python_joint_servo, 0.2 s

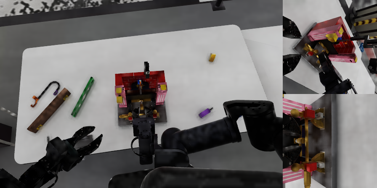R joints -46 -19 104 -97 95 20 84, 380 9 85, 70 -8 -71, 12 99 0, 22. L joints 54 71 9 -128 35 2 -12, 296 199 189, 50 -66 -56, -81 -58 -4, 34. Camera 141 58 925, 35 -7 -93, -19 -98 0
right.servo_j([-0.807, -0.324, 1.815, -1.688, 1.666, 0.350, 1.463])
right.gripper.move(0.022)
left.servo_j([0.951, 1.232, 0.155, -2.233, 0.613, 0.032, -0.201])
left.gripper.move(0.034)

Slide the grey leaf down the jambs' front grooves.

right.servo_j([-0.779, -0.339, 1.775, -1.747, 1.658, 0.432, 1.498])
left.servo_j([0.726, 1.326, -0.003, -2.192, 0.631, 0.160, -0.227])
left.gripper.move(0.043)
